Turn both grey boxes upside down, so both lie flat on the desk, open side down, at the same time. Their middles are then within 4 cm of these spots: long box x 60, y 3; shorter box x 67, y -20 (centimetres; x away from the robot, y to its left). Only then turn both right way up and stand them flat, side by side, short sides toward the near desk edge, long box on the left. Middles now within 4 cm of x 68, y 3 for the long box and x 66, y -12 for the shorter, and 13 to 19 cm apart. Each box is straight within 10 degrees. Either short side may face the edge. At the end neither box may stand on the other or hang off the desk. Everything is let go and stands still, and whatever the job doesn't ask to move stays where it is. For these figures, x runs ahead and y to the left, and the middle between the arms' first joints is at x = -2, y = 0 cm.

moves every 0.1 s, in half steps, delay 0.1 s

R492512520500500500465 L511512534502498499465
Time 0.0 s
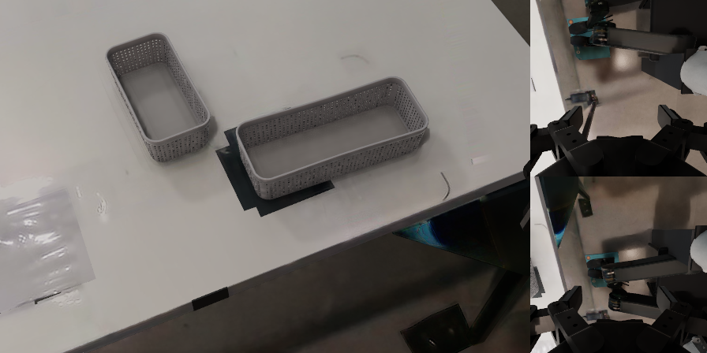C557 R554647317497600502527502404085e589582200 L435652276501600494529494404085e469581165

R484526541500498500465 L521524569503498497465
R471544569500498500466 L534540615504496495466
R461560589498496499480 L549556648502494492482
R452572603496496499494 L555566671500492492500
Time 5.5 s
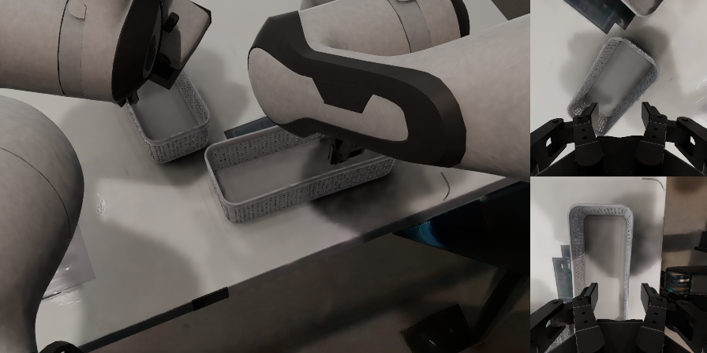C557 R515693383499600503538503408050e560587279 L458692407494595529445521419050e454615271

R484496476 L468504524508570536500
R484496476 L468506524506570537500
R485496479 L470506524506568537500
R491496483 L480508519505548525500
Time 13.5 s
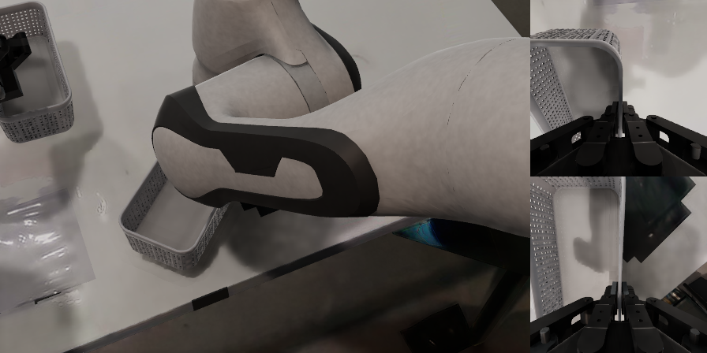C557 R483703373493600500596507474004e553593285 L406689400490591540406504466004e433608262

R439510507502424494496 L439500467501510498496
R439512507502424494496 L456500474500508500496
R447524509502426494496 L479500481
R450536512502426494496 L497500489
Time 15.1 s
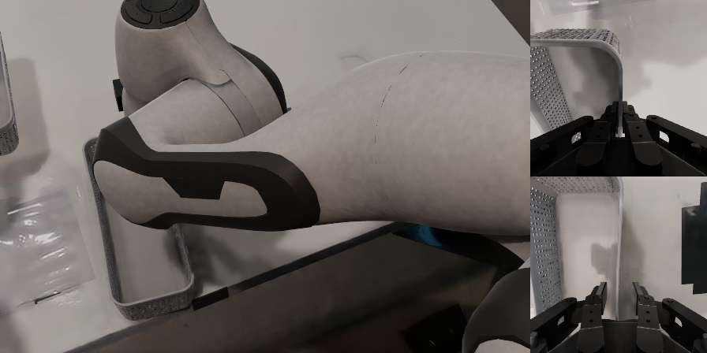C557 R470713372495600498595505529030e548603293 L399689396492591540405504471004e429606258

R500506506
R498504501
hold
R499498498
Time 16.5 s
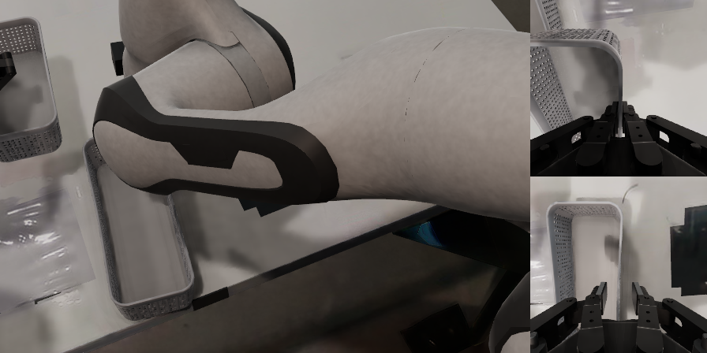C557 R471696377486599499595513529030e554598291 L419690397495591541405508471004e435603258

R666446510481498536500 L667494473498498508496
R679482510481498536500 L661496473498498508496
R674500506482498539500 L656496476500498508496
R661502505484498539500 L655496478500498508496
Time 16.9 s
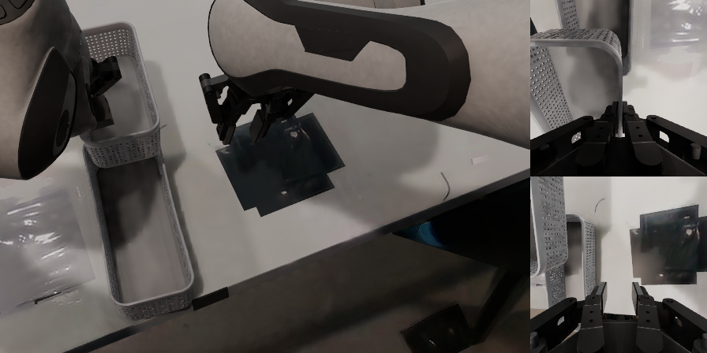C557 R501690385467594491590534527030e570592289 L451689393496592540405508471004e447598257

R651496504484498541500 L654498481502498509496
R644490506485496542500 L655498484502498509496
R641484511485496542500 L657498484502498509496
R637486516487496544500 L657496484500498508496
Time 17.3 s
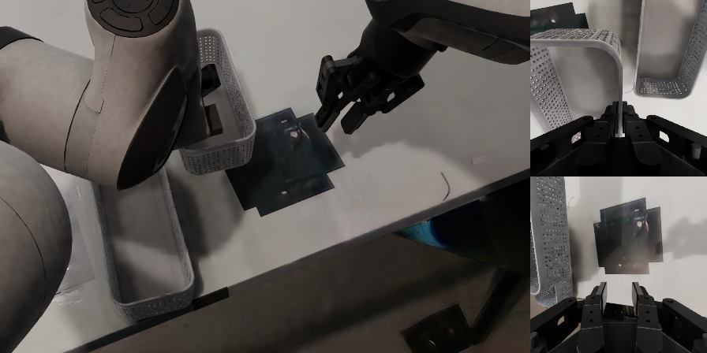C557 R525691389454587486584549525030e581592290 L475689391496591540405509471004e455596257

R634488528486498546500 L655502486500498508496
R631490537488498548500 L651504491499498510496
R626492546488498548500 L613544500501498511496
R621492549489498549500 L578588511502498509496
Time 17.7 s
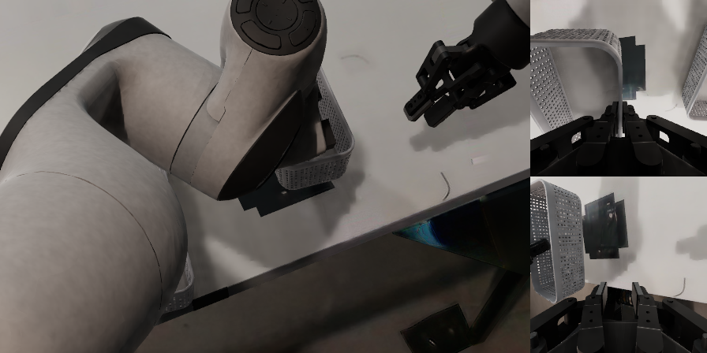C557 R553690392438576480573565520030e595598293 L503691386495592539405508471004e465598259

R599492546491498545500 L534614520502498509496
R579490544494498540500 L506624529502498507496
R551488538496498534500 L494604534505498506496
R532486533498496529500 L492578533505498506496
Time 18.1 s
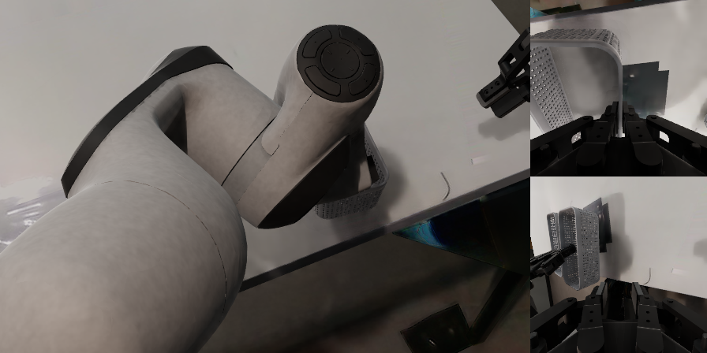C557 R568691397428566477564575517030e603607298 L506707385494592538405506470004e468602262

R508484523499496523500 L497548530505500506496
R493482515501496519500 L502528528507500506496
R483482507502496515500 L503512526507500506496
R480480504502496513500 L502510521507500506496
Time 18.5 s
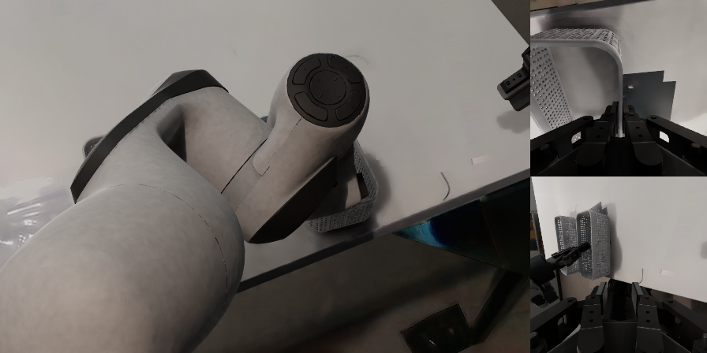C557 R572691399426562476560578516030e606613301 L506712386495592538405507470004e468606265

R479480502502496513500 L502510520505500506496
R479480502502496513500 L502510521505500506496
R482486503502498509500 L502510520505500506496
R489496503 L502510520505500506496
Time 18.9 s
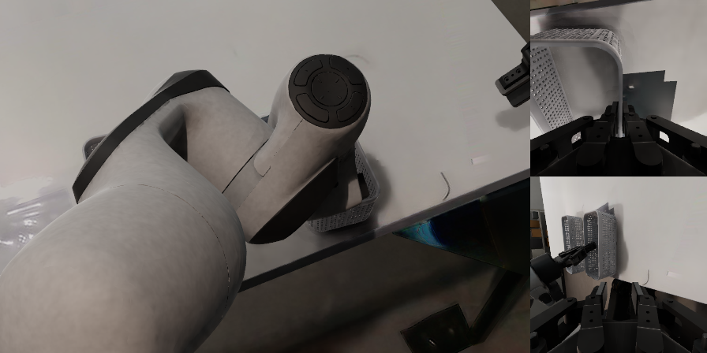C557 R570689399423559476557581517030e606614302 L506713386494592538405506470004e469607265

R495502503 L503510518505500506496
L502508513
L500508508
L498506501
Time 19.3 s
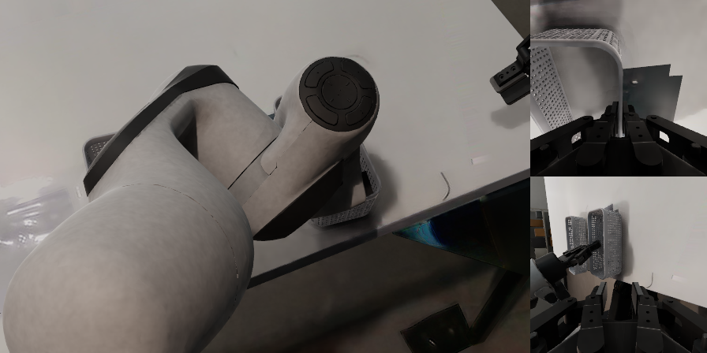C557 R569689400423559476556581517030e606614302 L506713389492591541405505470004e470608266

L494508498
L495508496
L495506496
L495506496
L495506496
L495506496
L495506496
L495506496
L495506496
L495506496498500501526
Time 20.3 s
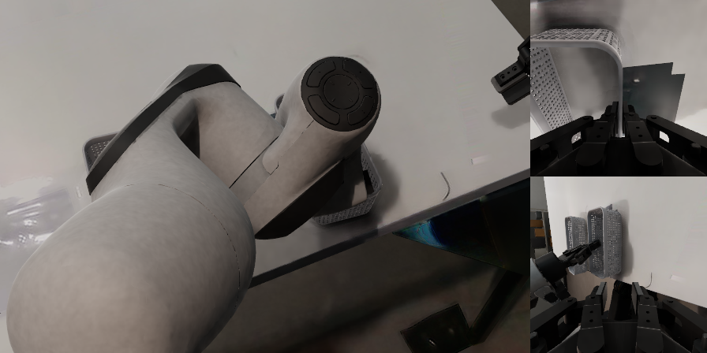C557 R569689400423559476556581517030e606614302 L506713389492591541405505470004e470609266

L495506496498500501526
L495506496498500501526
L502496499501502498513
L510480503
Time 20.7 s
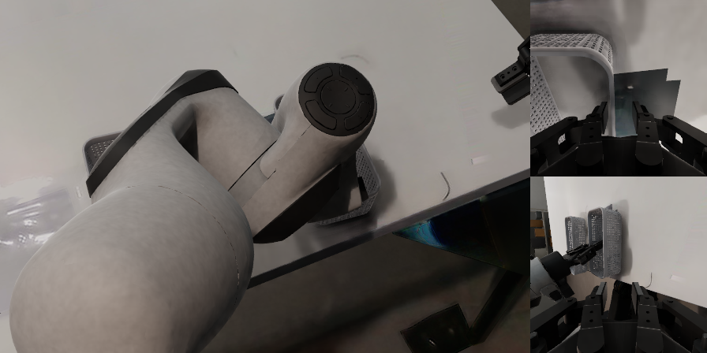C557 R569689400423559476556581517030e606614302 L504717388491592539405503469030e470610267

L511472505
L509474505
L506480500
L502488494
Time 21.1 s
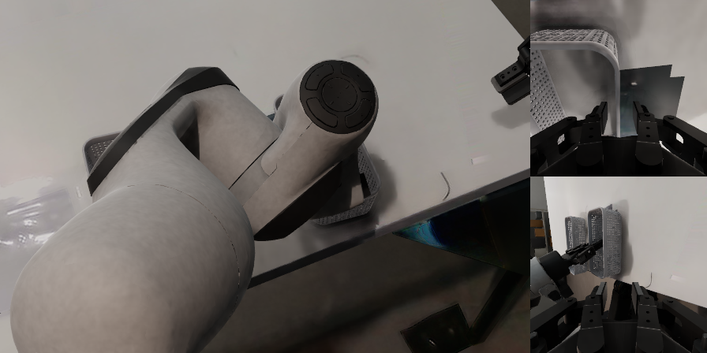C557 R569689400423559476556581517030e606614302 L506714390492591541405505470030e470610267

L500496494
L498502491
L497506491
R488500498 L497474491497496497500
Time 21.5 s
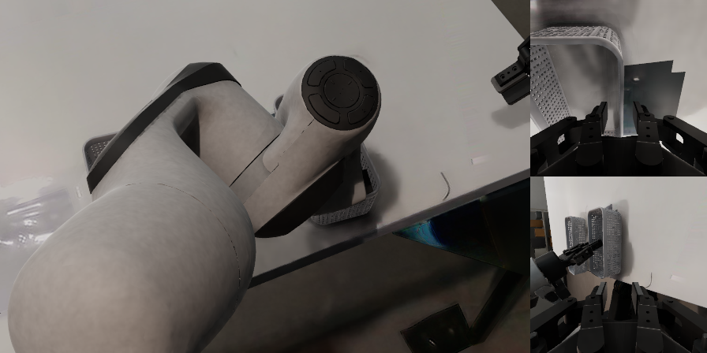C557 R569689400423559476556581517030e606614302 L506713389492591541405505471030e470608266

R474502496 L498438493498494493500
R460504494 L497434495497478476500
R450508493 L496442493493462462500
R443510495501502498470 L491464487489452453500
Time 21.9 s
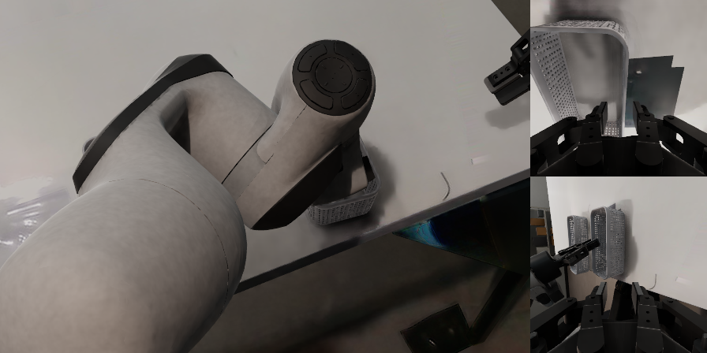C557 R565689399422557474554582518030e605614302 L507705390498591541408514464030e467606265

R439510494501504496470 L489482486484446447500
R435510493501504496470 L491492487483444445500
R433510493502504494485 L495492490481442444500
R432512490500504494500 L494492492481442446470
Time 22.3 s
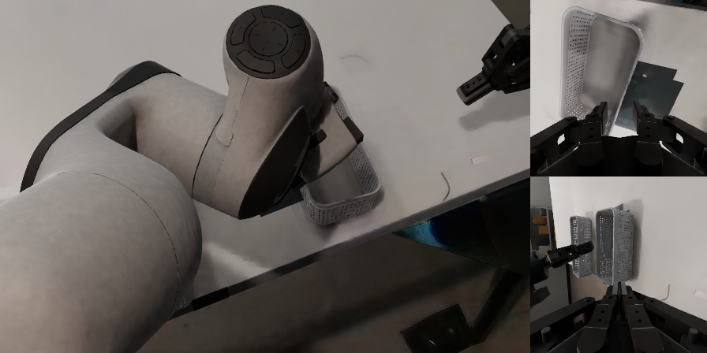C557 R554691398422557474554582518001e602613303 L504702388515593534430534437029e461603263

R432514490500506494500 L494490492479442446470
R436518491500506494500 L494492492476442447472
R440522492502506494499 L492496491474442446487
R448524493501506496499 L492498491470442447500
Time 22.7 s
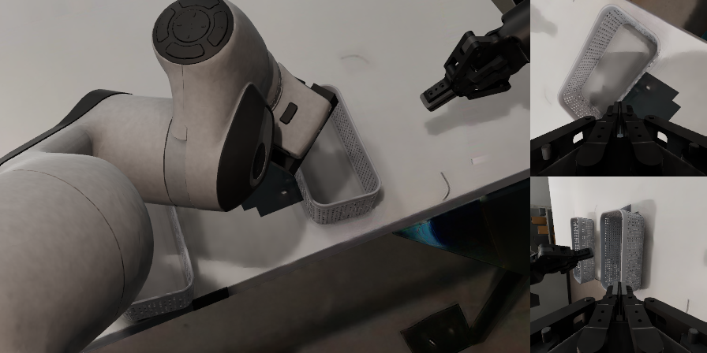C557 R544693397422557474554582518001e598612303 L502700387530590530461541417001e454603263

R456526493501506496499 L492502491466444448500
R464528493501504496499 L492504493464446447500
R470528495502504494499 L493506496462446447499
R473526498501504496499 L494508498459448448499
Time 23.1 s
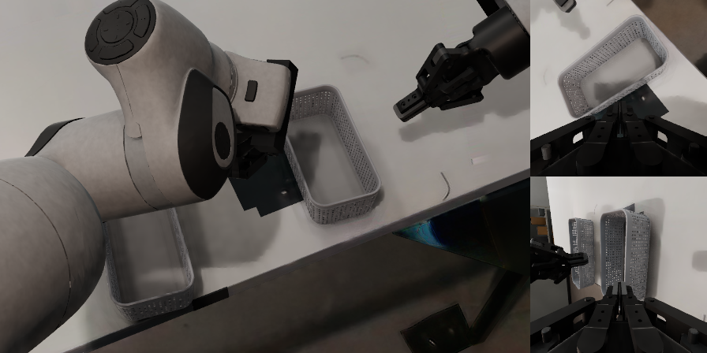C557 R538697396422557474554582518001e597611304 L499699386543586527490534406001e449603263

R473526500501504496499 L496510499457448448499
R476524503503506497499 L498508501453450448499
R478524504503506497499 L498506506453452448499
R484520506 L503502511466466461499
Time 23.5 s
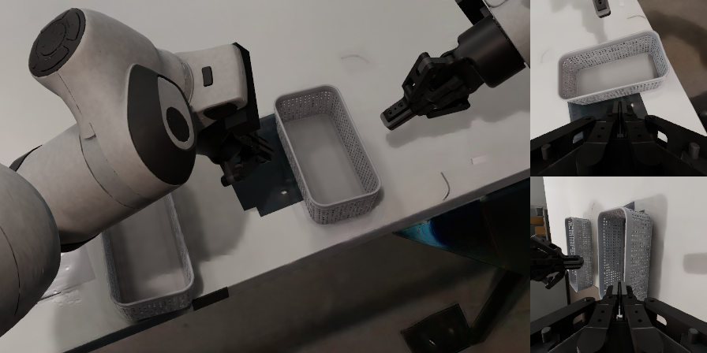C557 R535700396423558474555582517001e595611304 L496700383557579521523509403001e444604263

R490514505 L509500517479480473499
R494510507 L515500519488488484499
R496508507 L520498518493492488499
R496508507 L518498518495494490499
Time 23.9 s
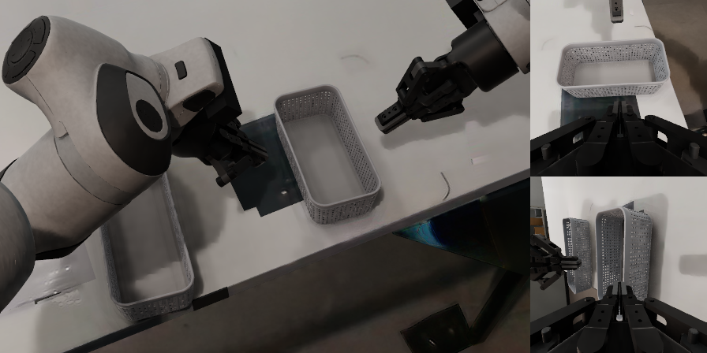C557 R534700396423558475556581517001e595611304 L495700383560577520528503404001e442606263

R496506505 L516500517495496490499
R498504501 L510502516496498493499
L508506515497498495499
L505506510
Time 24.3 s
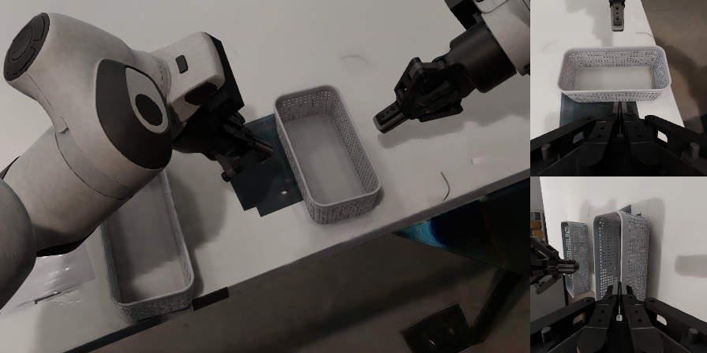C557 R534702396423559476556581517001e595611304 L497700384563575520530500404001e442607264

L505504506
hold
L499496498
L495496496
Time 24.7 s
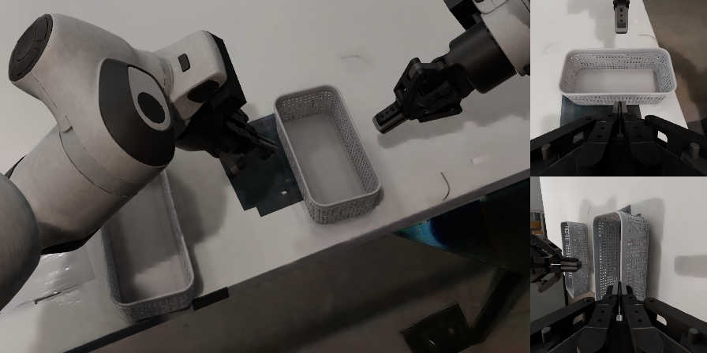C557 R534702396423559476556581517001e595611304 L498701386564575520530499405001e442609265

L493498496
L493498494
L495498494
L498496493
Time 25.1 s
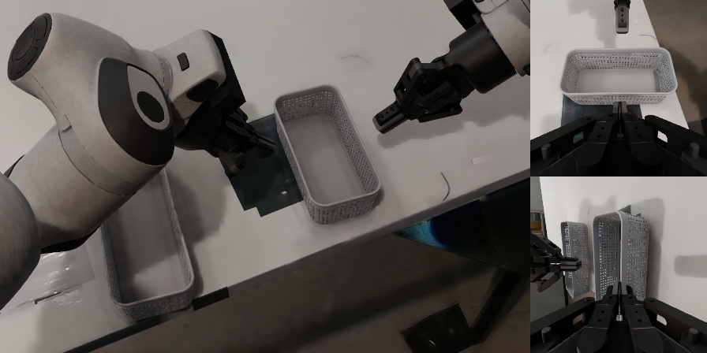C557 R534702396423559476556581517001e595611304 L498701386563575520530499405001e442609265

L498496493
L500496494
L500498494
L500500494
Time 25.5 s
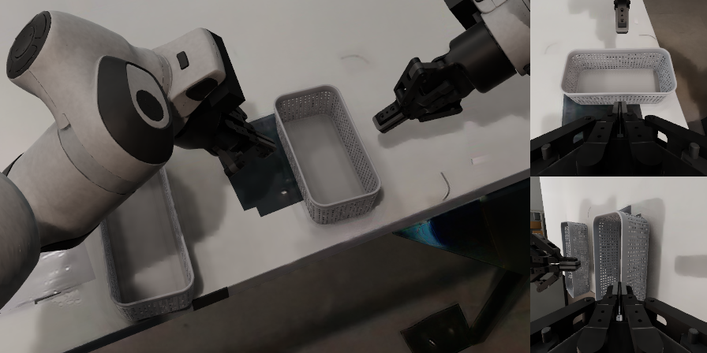C557 R534701396423559476556581517001e595611304 L497700386563575520530500405001e442608265

L500504494
L499504496
L499502498
hold
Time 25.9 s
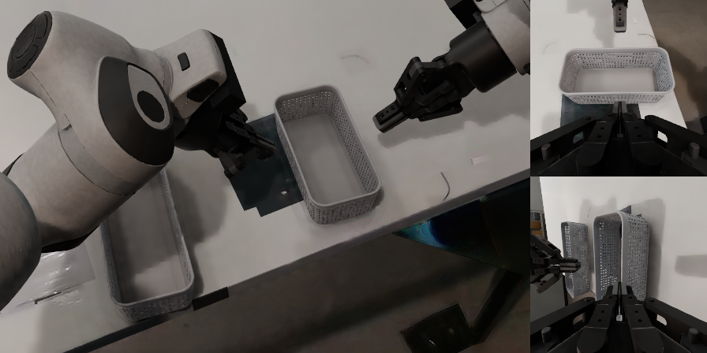C557 R534701396423559476556581517001e595611304 L497701385563575519530499405001e442608265

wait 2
R496522505 L500522508
R493544510 L500546515
R493544510 L502544515
R491556510 L509556519
R489562509 L515558521
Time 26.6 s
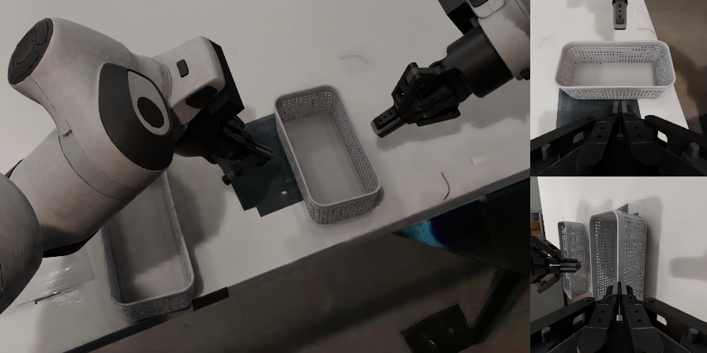C557 R533705396423559476557581517001e595612305 L497704384562576518530498405001e442609266

R489560509 L516556524
R487554509 L517548526505504497499
R483544507 L519538529505504497499
R487532509 L514526529507502498499
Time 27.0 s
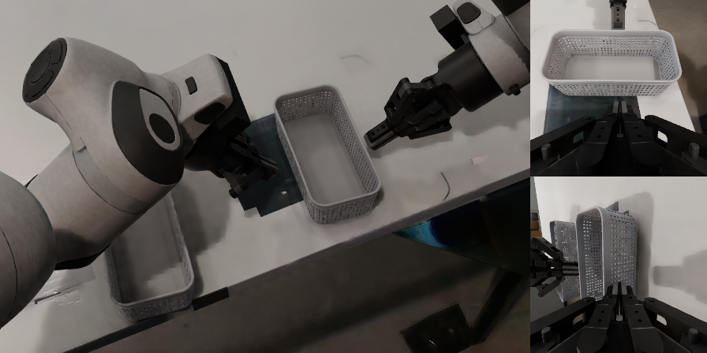C557 R531711395423559476557581517001e594615306 L499711384563576518530497405001e443612268

R487522509 L514518531507502498499
R488516507 L514514529506502500499
R488514507 L515512527506502500499
R486514506 L515512527506502500499
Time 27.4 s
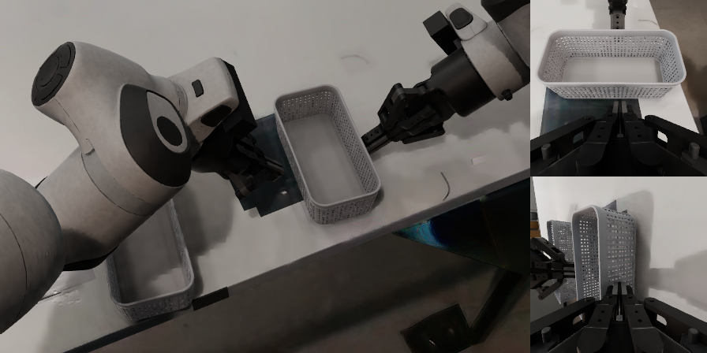C557 R530712395423559476557581517001e594615307 L501711385563576518530498405001e443613269

R486514506 L513512527
R486512506 L513514527
R486512506 L510514528
R486510504 L510514528
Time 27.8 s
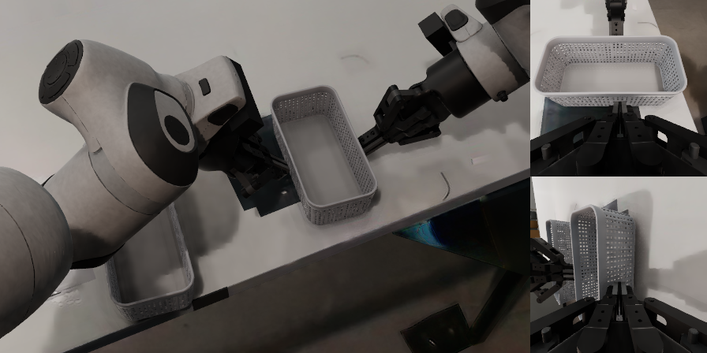C557 R529712395423560476557580517001e593615307 L502711385562576518530498404001e444613269

R486510504 L512514529
R484510504 L515514527
R482510503 L515514527
R483508501 L515514527
R483508501 L515514525
R483508501 L515514525
R483508501 L515514525
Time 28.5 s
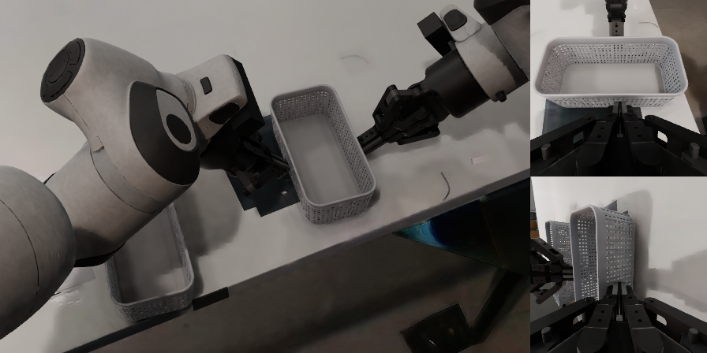C557 R529713396423560477557580517001e593615307 L502711386562576518530499404001e445614269

R484508499 L514514523
R482508497 L515512519
R481506494 L514510515
R481506494 L513506512
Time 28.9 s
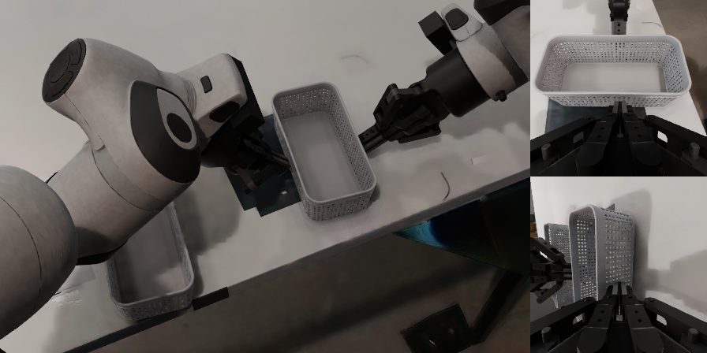C557 R529713396423560478558580517001e593615307 L502712388563576519530499405001e445616270

R480506492496498505499 L512504510
R480506492496498505499 L512502508
R480506492496496505499 L513502506
R480506492496496505499 L513500506
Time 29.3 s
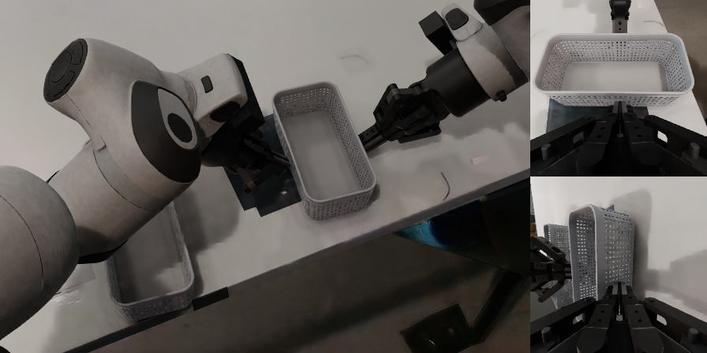C557 R529713397423560478558580517001e593615307 L502713388563576519530499404001e444616271

R480506492496496505499 L513500506
R480506492496496505499 L513500506
R480504492496496505499 L513500506
R480506492496496505499 L513500506
R480506492496496505499 L513500506
R480504492496496505499 L513500506
R480506492496496505499 L513500506
R481494492493496504499 L513486506497500495499
R481484492486498504499 L512472508495500490499
R484466483475498505499 L515450498486500483499
R487448475467498507499 L518432489480500477499
R489432466456498508499 L521418479472498467499
R493426462449498510499 L525410474468494459499
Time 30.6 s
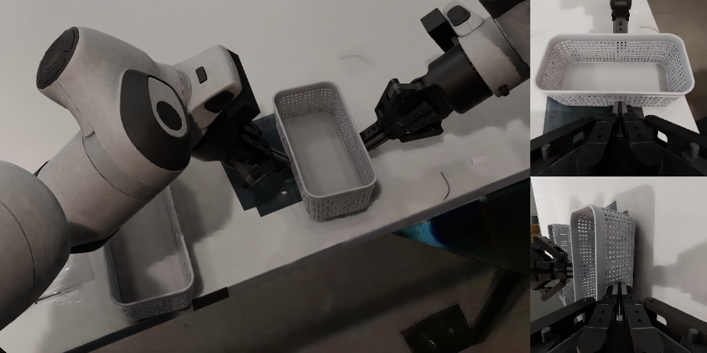C557 R529707394422556471557582505001e593616307 L502708386568572511529487405001e443617270

R496422457441500509499 L528406469461490451499
R499424456434502511499 L533406468455488447499
R499428456430506510499 L534408469452486444499
R499432460428508510499 L536412471451482441499
